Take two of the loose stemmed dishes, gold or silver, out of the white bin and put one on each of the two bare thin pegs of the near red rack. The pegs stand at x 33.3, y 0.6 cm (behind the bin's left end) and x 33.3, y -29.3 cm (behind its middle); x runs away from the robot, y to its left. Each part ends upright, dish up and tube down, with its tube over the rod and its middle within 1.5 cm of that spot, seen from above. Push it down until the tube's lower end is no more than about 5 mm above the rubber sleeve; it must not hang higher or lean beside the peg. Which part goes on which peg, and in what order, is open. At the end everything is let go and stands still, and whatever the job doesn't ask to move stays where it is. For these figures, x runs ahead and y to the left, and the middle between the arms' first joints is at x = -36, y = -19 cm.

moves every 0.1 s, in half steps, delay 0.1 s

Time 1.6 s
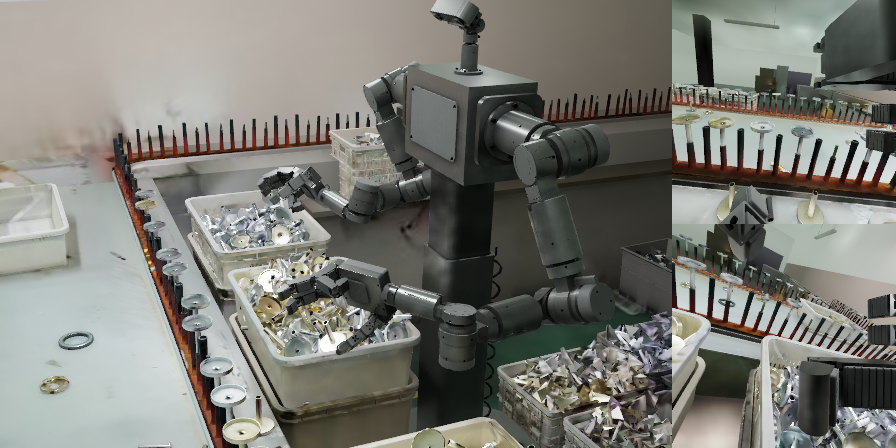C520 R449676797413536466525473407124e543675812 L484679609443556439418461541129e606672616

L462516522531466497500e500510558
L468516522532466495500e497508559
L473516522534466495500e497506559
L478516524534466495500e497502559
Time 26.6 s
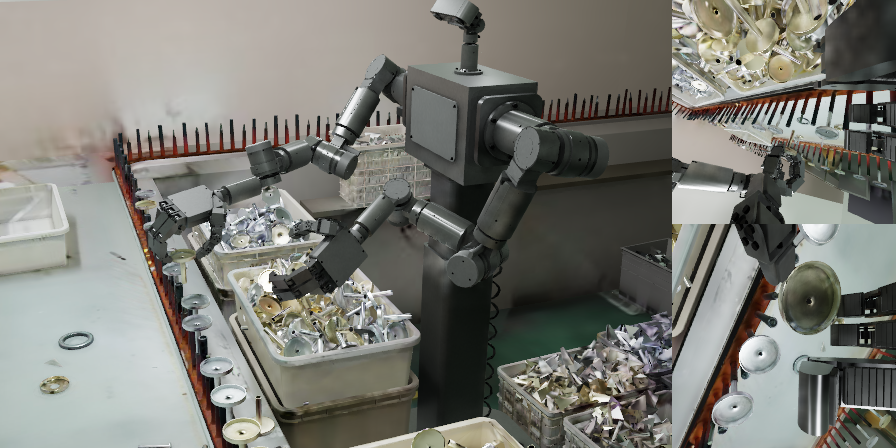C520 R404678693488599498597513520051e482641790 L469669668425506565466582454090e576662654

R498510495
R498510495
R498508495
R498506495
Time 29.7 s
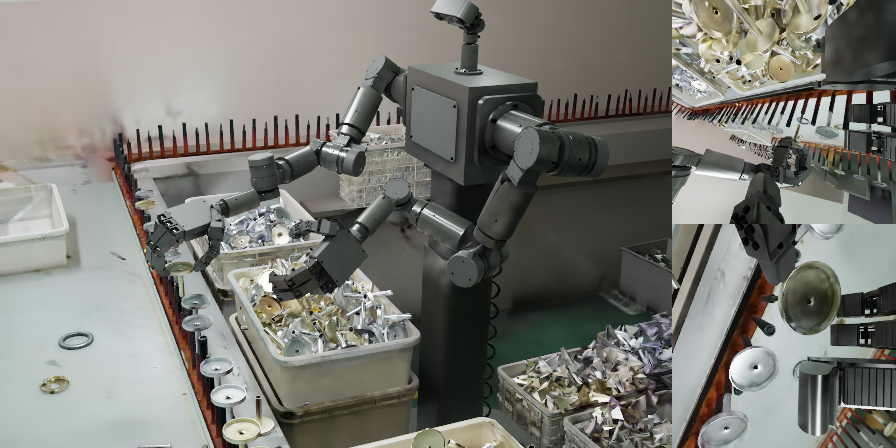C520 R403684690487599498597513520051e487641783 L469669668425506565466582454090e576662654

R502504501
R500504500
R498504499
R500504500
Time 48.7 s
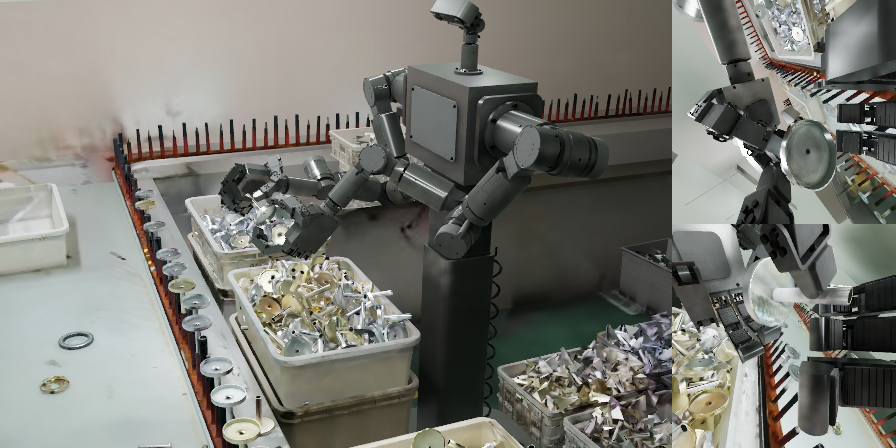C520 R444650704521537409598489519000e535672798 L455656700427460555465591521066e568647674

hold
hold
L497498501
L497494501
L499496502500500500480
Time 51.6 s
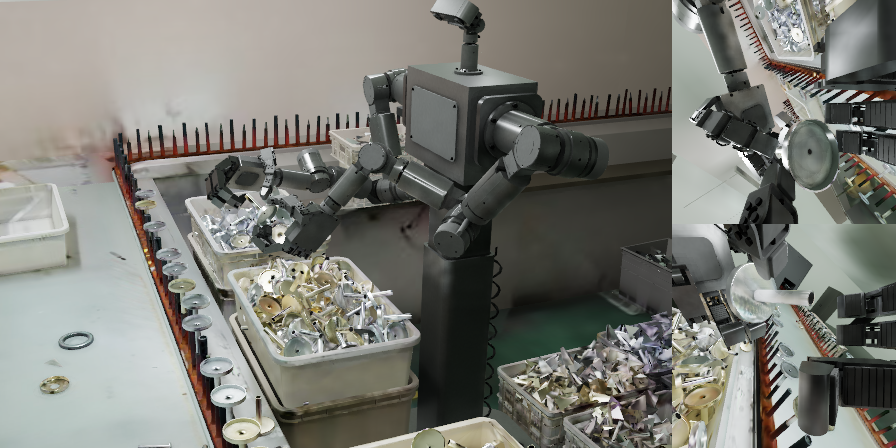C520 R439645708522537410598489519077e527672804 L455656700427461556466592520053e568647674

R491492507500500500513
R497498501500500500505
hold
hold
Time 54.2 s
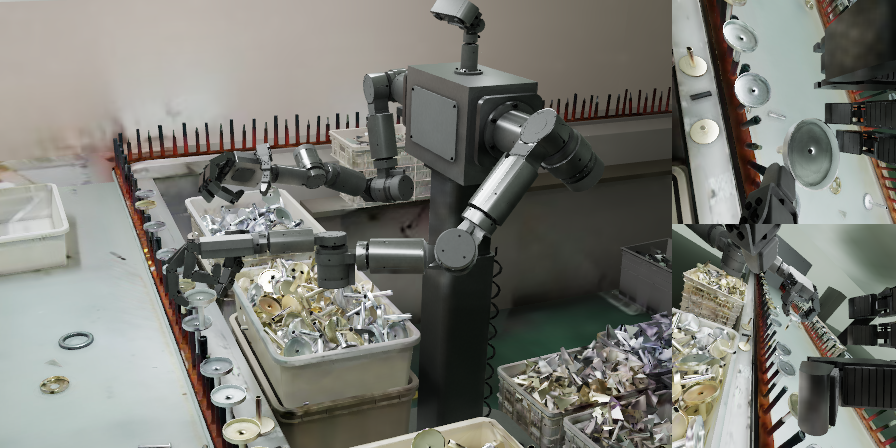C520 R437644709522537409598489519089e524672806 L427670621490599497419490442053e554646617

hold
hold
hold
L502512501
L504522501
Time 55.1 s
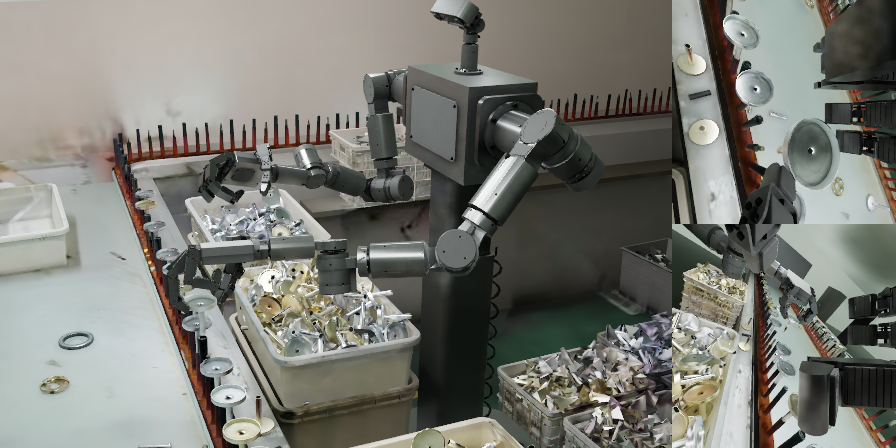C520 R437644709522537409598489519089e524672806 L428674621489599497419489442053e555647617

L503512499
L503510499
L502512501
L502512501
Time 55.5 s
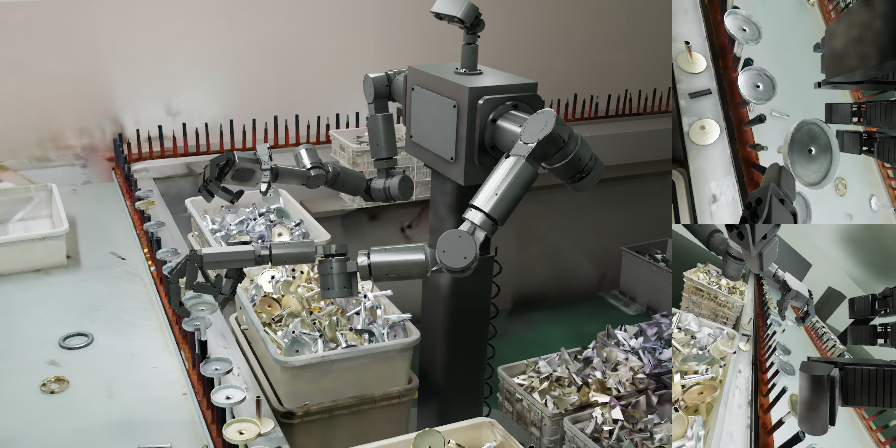C520 R437644709522537409598489519089e524672806 L428677621489599497419490442053e555647616

L503510499
L503508499
L501506498
L500506500
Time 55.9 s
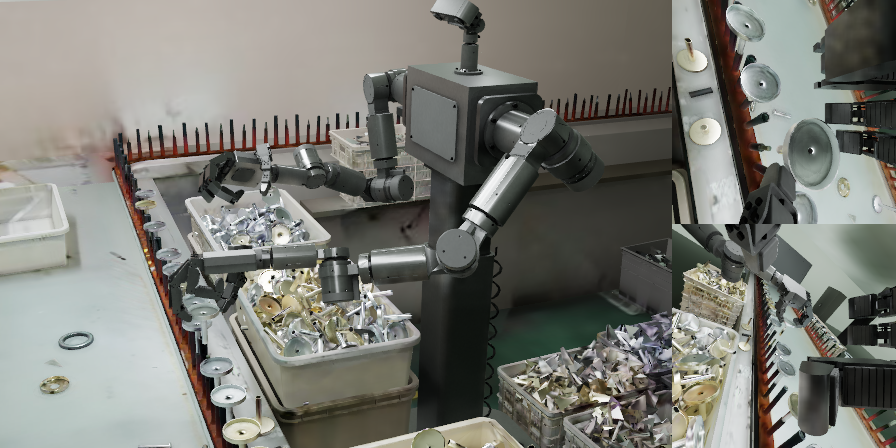C520 R437644709522537409598489519089e524672806 L429679621490599497419490442053e555647616

L500506500
L502506501
L503506499
L501506498
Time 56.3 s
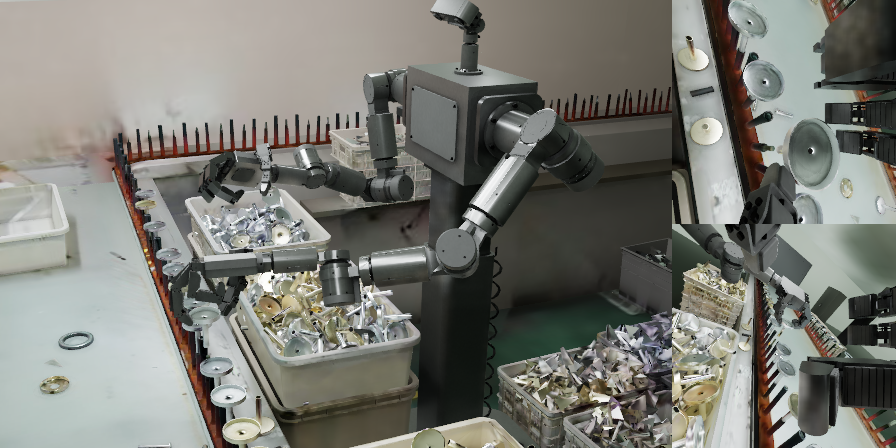C520 R437644709522537409598489519089e524672806 L429681621490599497419490442053e555647616

L500504500
L502504501
L500504500
L500506500
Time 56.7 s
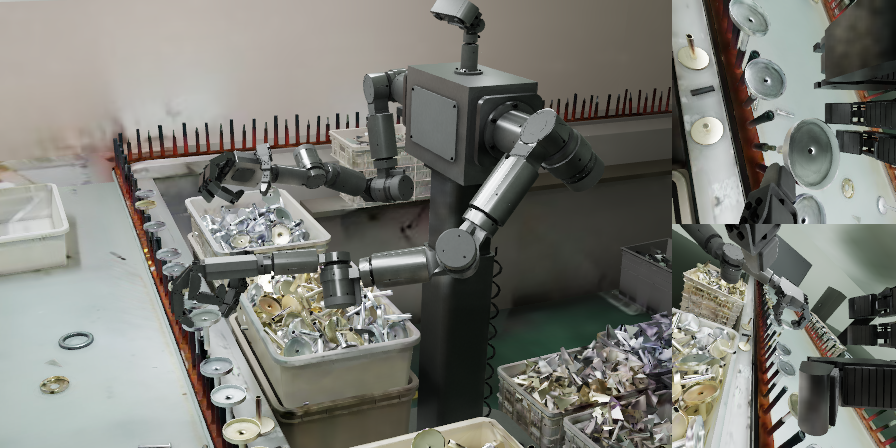C520 R437644709522537409598489519089e524672806 L429682621490599497419490442053e555647616

L500504500
L500504500
L502504501
L503504499
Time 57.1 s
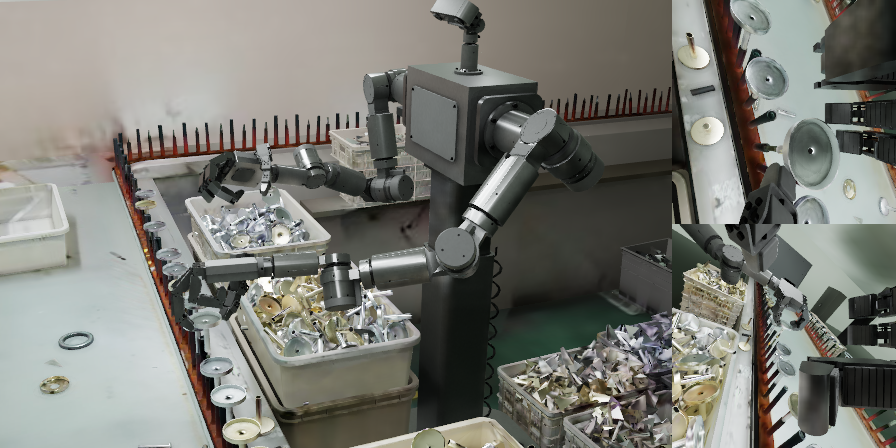C520 R437644709522537409598489519089e524672806 L429683621490599497419490442053e555647615

L501504498
hold
hold
hold
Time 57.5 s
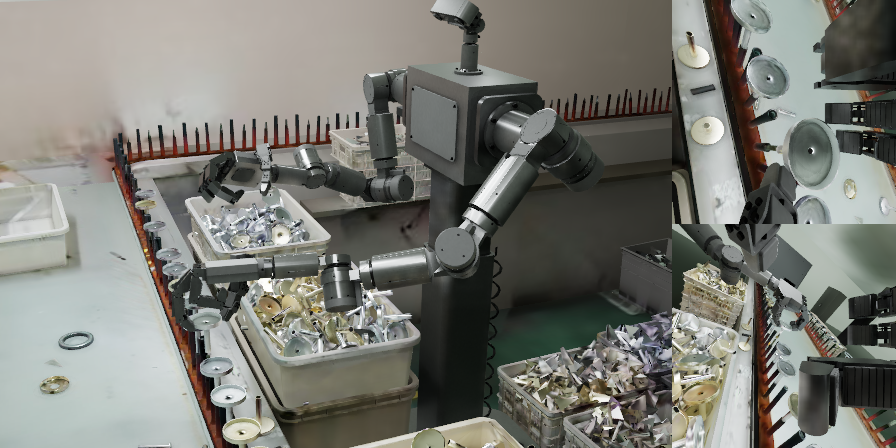C520 R437644709522537409598489519089e524672806 L429684621490599497419490442053e555647615

hold
L501502498
L500504496
L499506497
L500506500
L500504500
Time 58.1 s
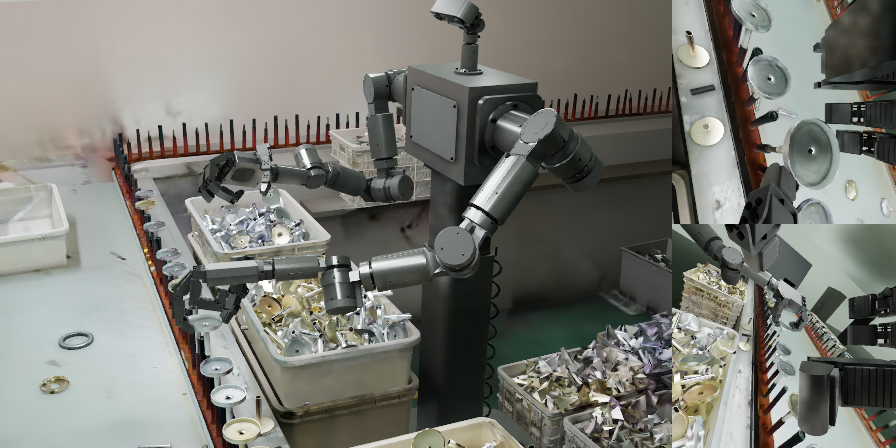C520 R437644709522537409598489519089e524672806 L429685620490599497419490442053e555646615

L501504498
L501504498
L500504500
L498504499
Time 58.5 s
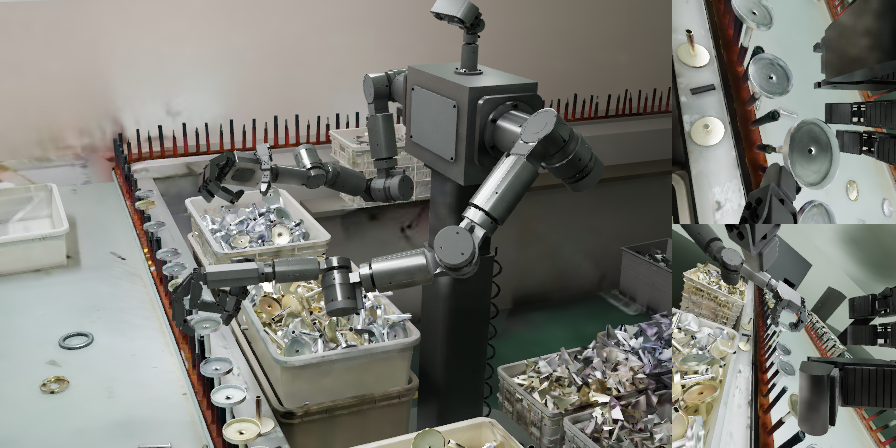C520 R437644709522537409598489519089e524672806 L430686620490599497419490442053e555646615

L500506500
L500504500
L500504500
L501504498
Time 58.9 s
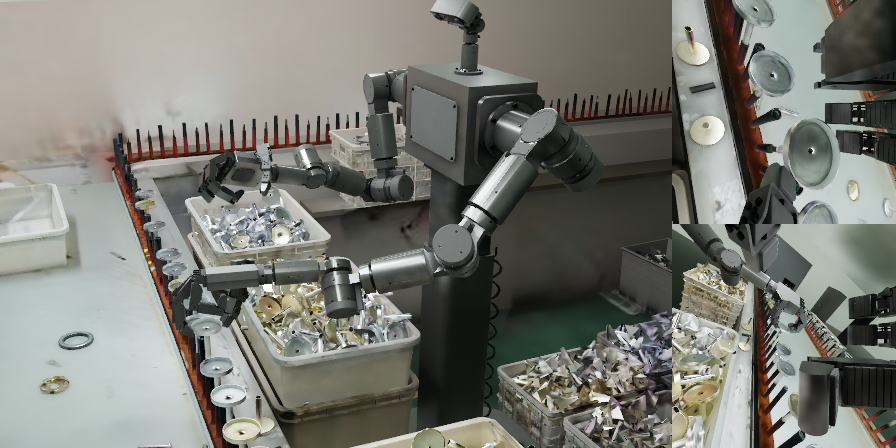C520 R437644709522537409598489519089e524672806 L430687621490599497419490442053e555646615

L501504498
L498504499
hold
hold
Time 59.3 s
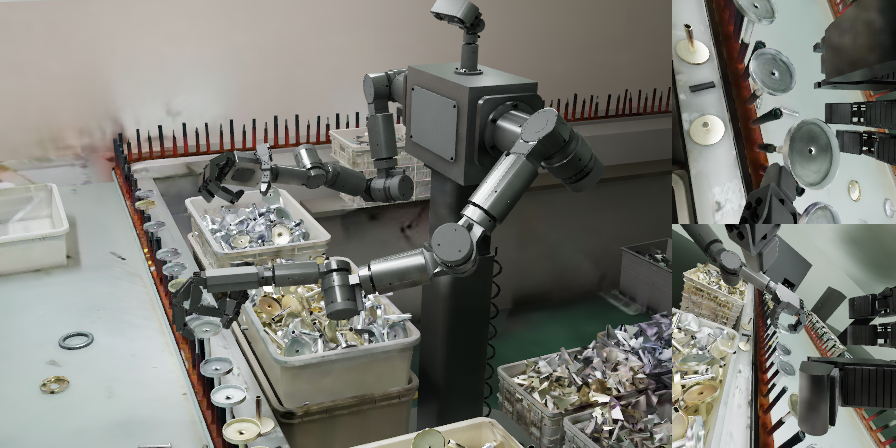C520 R437644709522537409598489519089e524672806 L429688621490599497419490442053e554645615

hold
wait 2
L500512500
L500524500
L500528500
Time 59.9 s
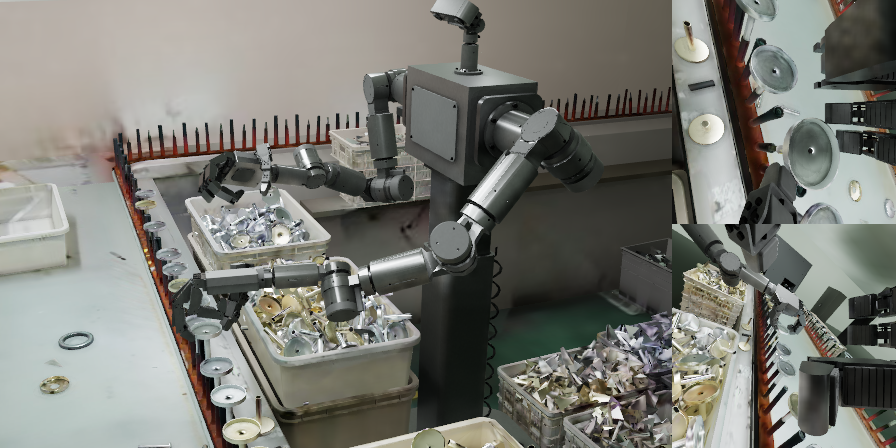C520 R437644709522537409598489519089e524672806 L429690621490599498419491442052e553645616

L501526498
L500522500
L500518500
L500510500
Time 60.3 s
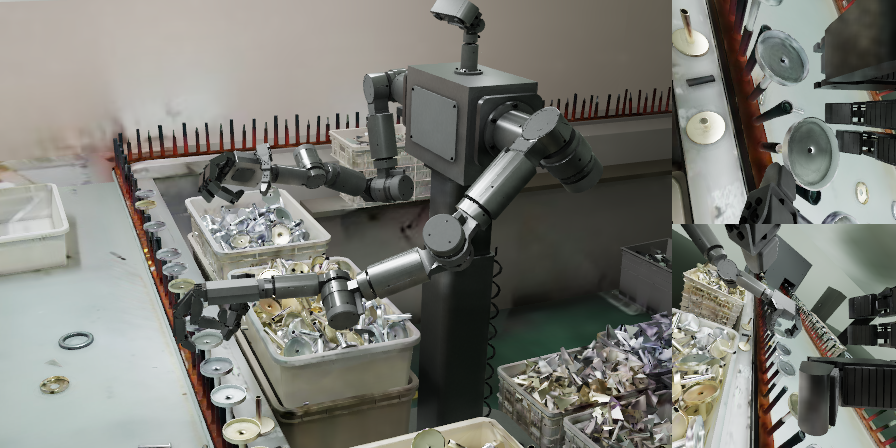C520 R437644709522537409598489519089e524672806 L429695621490599497419490442052e552643617

L500506500
L500504500500500500540
L500502500500500500540
L502502501500500500520
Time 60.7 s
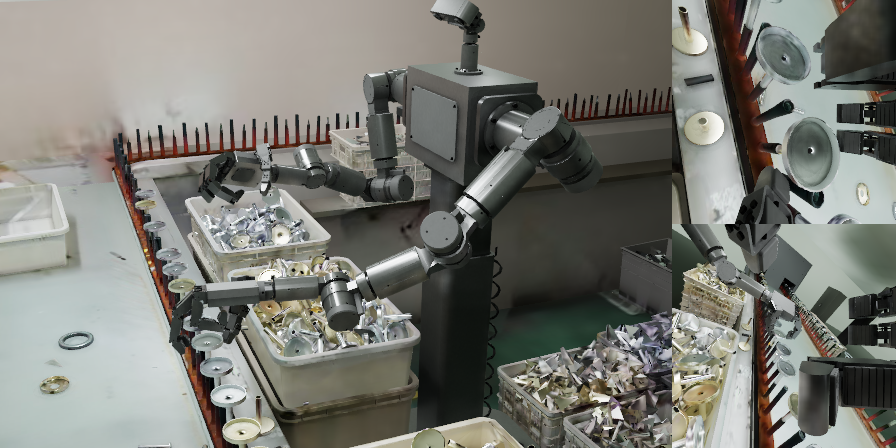C520 R437644709522537409598489519089e524672806 L429696620490599497419490442079e551642618

L499500502500500500509
hold
hold
hold
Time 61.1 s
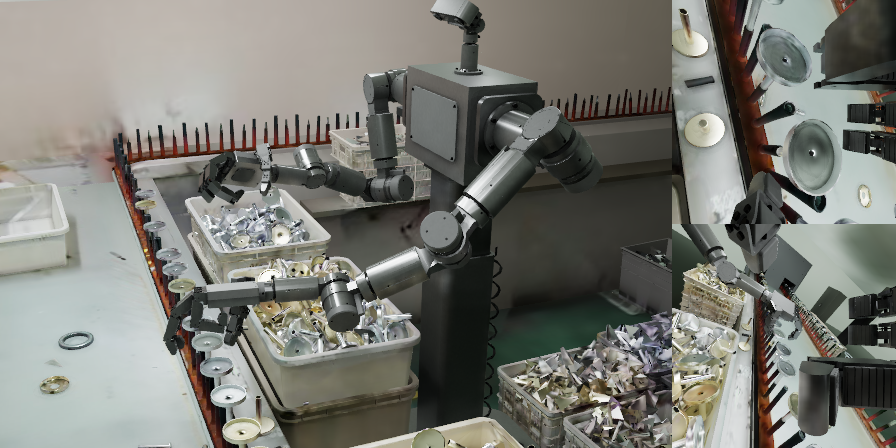C520 R437644709522537409598489519089e524672806 L429696620490599496419490442086e551642618

hold
L502488501
L502476501
L500474500
L500484500
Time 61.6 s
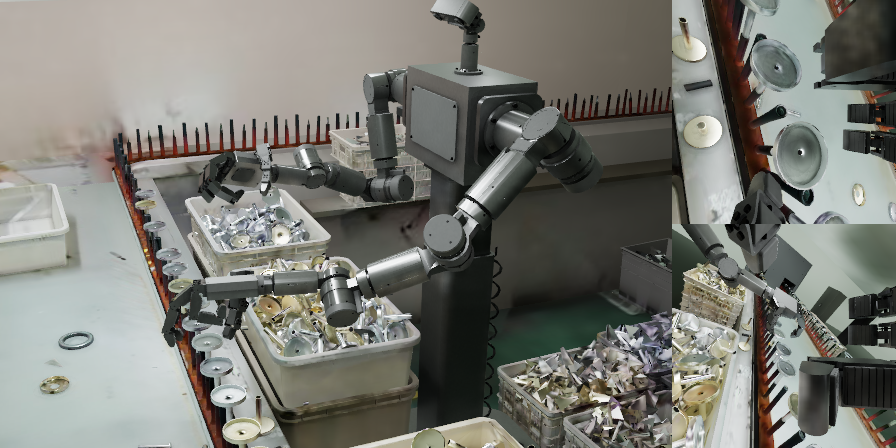C520 R437644709522537409598489519089e524672806 L429691620489599495419489442086e552644616

L500484500
L502476501
L502474501
L500476500
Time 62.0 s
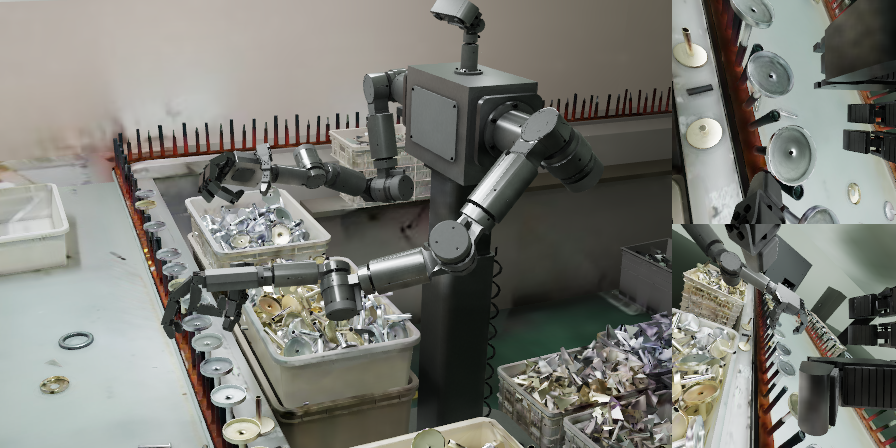C520 R437644709522537409598489519089e524672806 L429686620489599495419489442086e554645615

L500474500
L499472502
L501474503
L502484501
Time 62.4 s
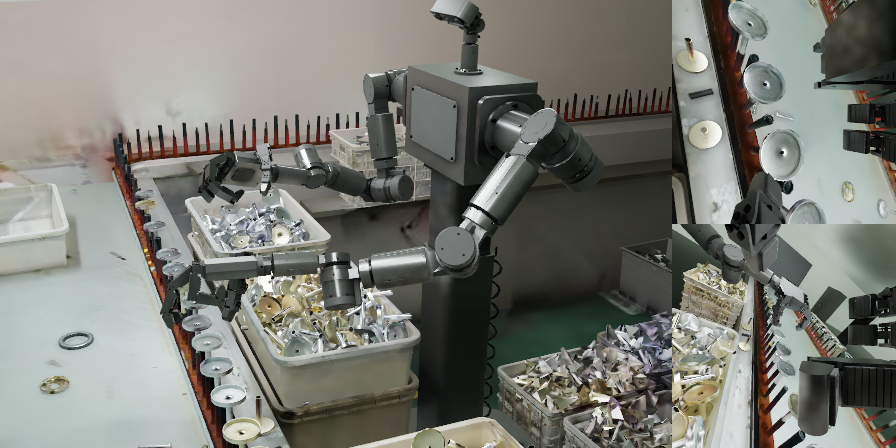C520 R437644709522537409598489519089e524672806 L429680620490599495419489442086e555647615

L500498500
hold
hold
hold
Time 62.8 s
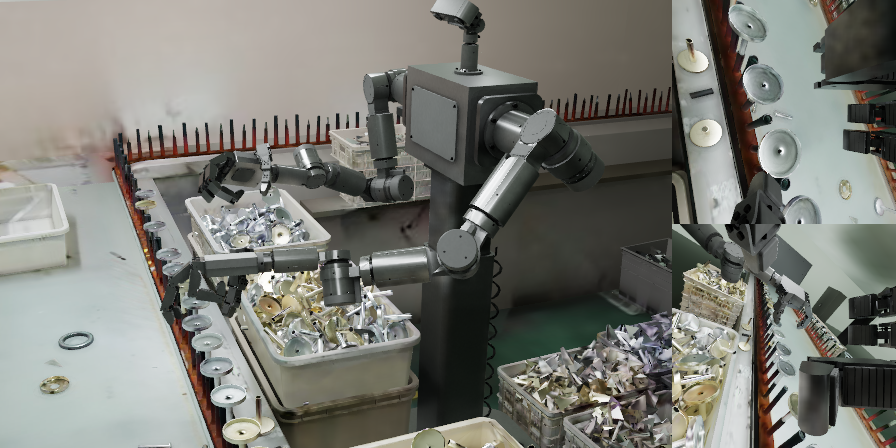C520 R437644709522537409598489519089e524672806 L429680620489599496419489442086e556647615

hold
hold
hold
hold
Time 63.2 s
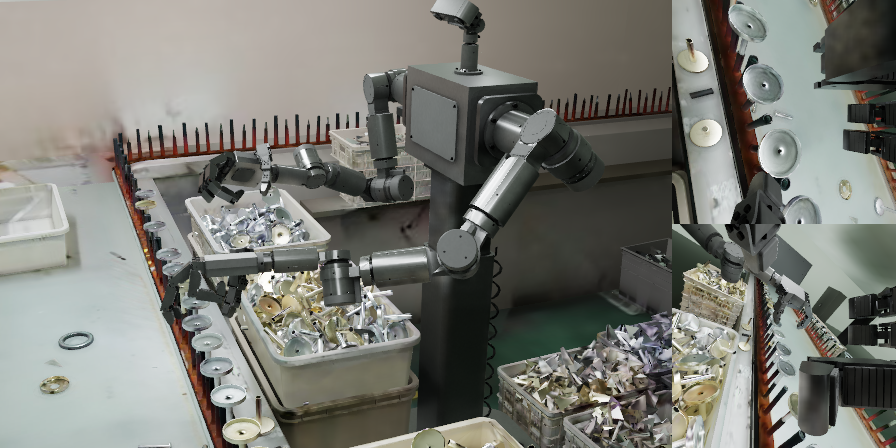C520 R437644709522537409598489519089e524672806 L429680620489599496419489442086e556647615

hold
hold
hold
hold
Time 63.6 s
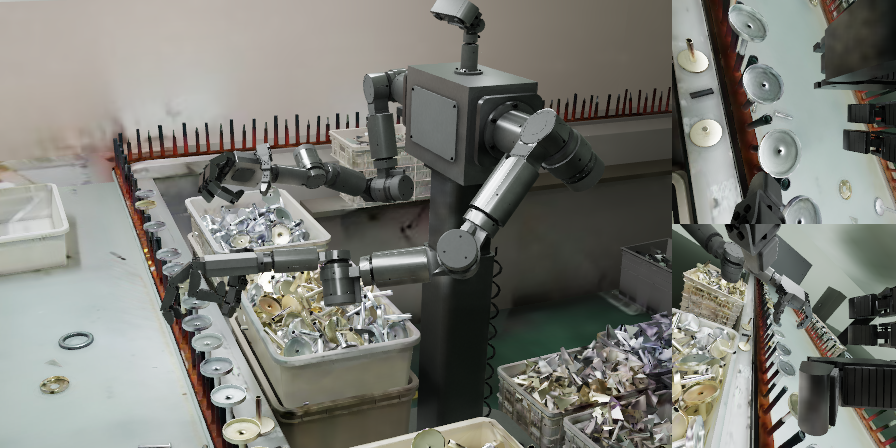C520 R437644709522537409598489519089e524672806 L429680620489599496419489442087e556647615

hold
hold
hold
hold
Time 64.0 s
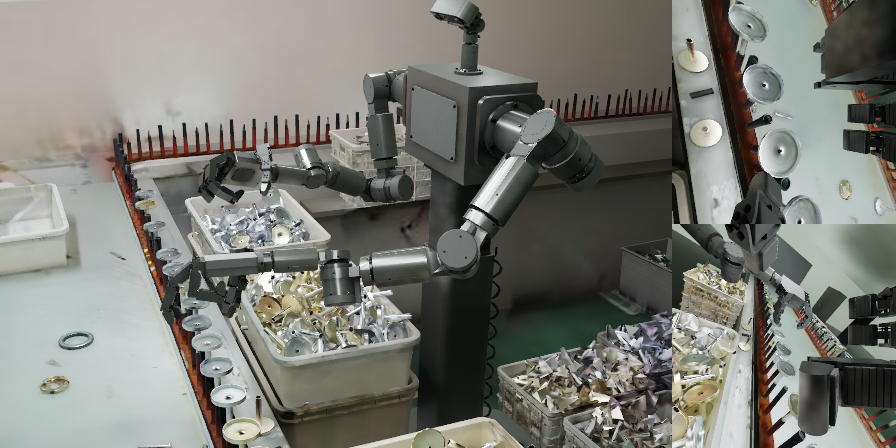C520 R437644709522537409598489519089e524672806 L429680620489599496419489442087e556647615

done
